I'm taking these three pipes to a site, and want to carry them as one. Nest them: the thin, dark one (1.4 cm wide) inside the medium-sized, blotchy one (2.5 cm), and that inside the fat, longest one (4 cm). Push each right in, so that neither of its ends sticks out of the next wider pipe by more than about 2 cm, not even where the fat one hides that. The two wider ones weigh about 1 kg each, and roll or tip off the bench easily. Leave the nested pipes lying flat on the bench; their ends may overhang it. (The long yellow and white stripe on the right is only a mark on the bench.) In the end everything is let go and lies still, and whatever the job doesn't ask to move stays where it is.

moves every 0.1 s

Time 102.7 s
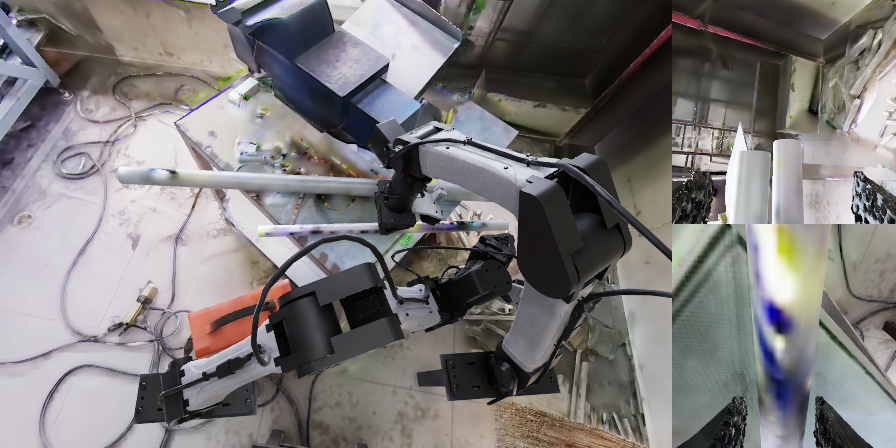C565 R530671329488599491506491401036 L591663314572528564501591459068

R505512496498500497500
R506512495497500497500
R506512495497500497500
R505510496498500497500
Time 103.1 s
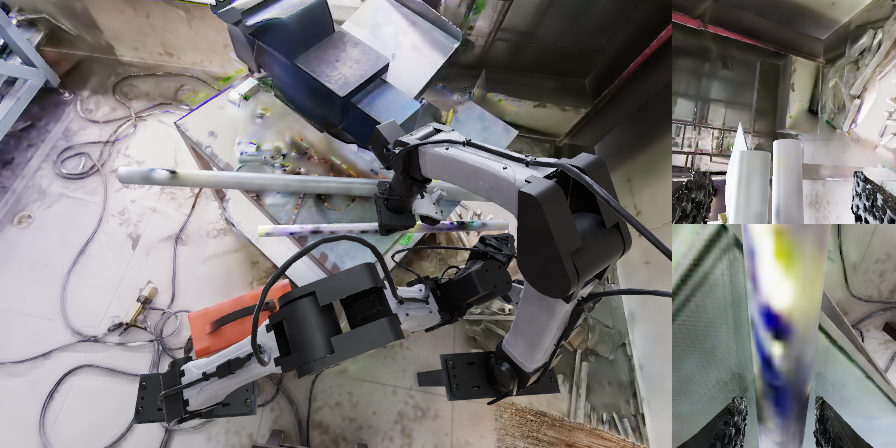C565 R530672328488599490506491401036 L591663314572528564501591459068

R505509497498500497500
R504507498
R503503500
R502502500
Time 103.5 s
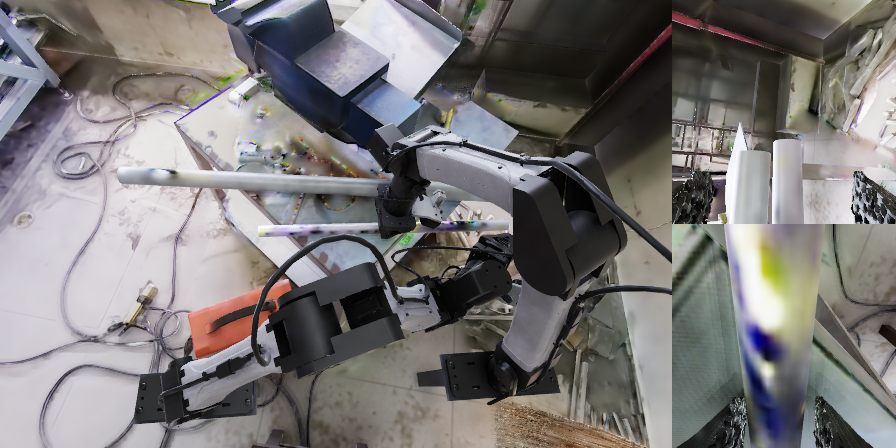C565 R531673327490599489506489401036 L591663314572528564501591459068

R502501500
R502501500500500499464
R502502500500500499464
R502501499499500499476
